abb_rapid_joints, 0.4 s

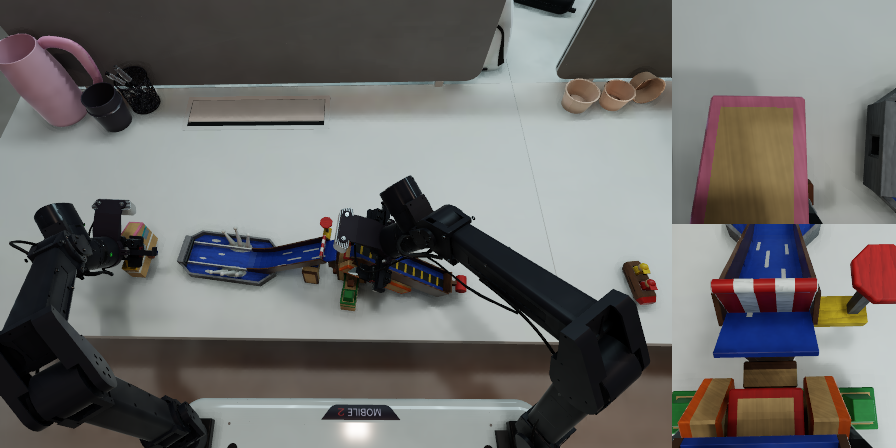R joints 35 102 77 -36 -26 -42, 319 0 116, 9 61 -79, 99 -14 0, 67. L joints 32 95 64 -33 18 33, 355 468 77, 48 -4 -88, -7 -100 0, 31. Camera 2 7 865, 46 4 -89, 1 -100 -4
T_ROB_R: MoveAbsJ [34.6,101.5,77.4,-36.1,-25.5,-41.5], vmax, fine, tool0;
T_ROB_R: g_MoveTo 67.2;
T_ROB_L: MoveAbsJ [32.3,94.8,64.3,-33.2,18.1,32.8], vmax, fine, tool0;
T_ROB_L: g_MoveTo 30.9;

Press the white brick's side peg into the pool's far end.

T_ROB_R: g_MoveTo 26.5;
T_ROB_L: MoveAbsJ [28.9,95.5,64.8,-31.5,17.6,31.6], vmax, fine, tool0;
T_ROB_L: g_MoveTo 0.0;
